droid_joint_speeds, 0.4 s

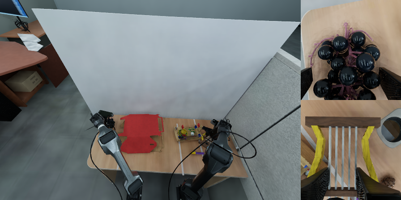R joints -33 106 -79 2 59 3, 338 -351 89, 17 -4 -98, -57 -82 -7, 38. L joints 40 131 -102 -19 52 61, 416 458 26, 38 -2 -92, -14 -99 -4, 98. Camera -120 79 924, 69 3 -72, 8 -100 3

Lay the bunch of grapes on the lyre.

[0.29, -0.38, 0.56, -0.26, -0.22, 1.12, 0.75, 0.00, 0.00, 0.00, 0.00, 0.00, 0.00, 0.01]
